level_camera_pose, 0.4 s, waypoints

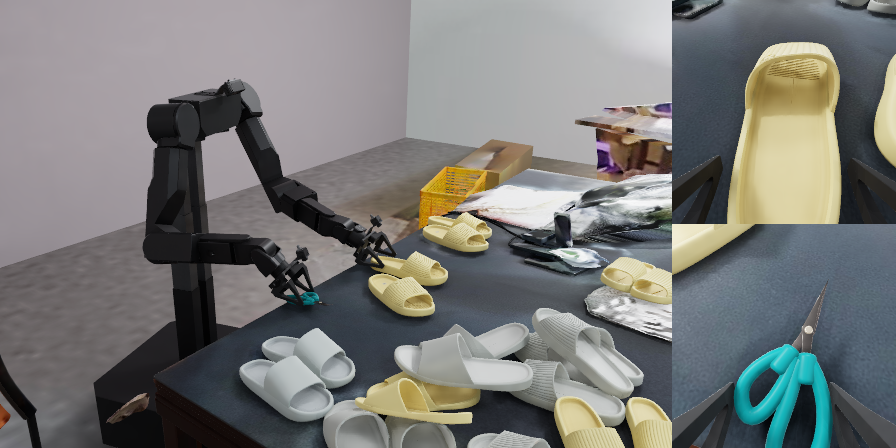R -86 766 1518, 69 68 -25, -36 1 -93, 72. L 159 758 1756, 80 45 -40, -44 -1 -90, 100. Camera 795, 0 34 94, 100 0 0
R478691629569568475464501407072 L540690689580545460456499410100

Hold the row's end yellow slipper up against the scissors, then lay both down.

R477695624568568472462500407100 L530688701579548462456500410100
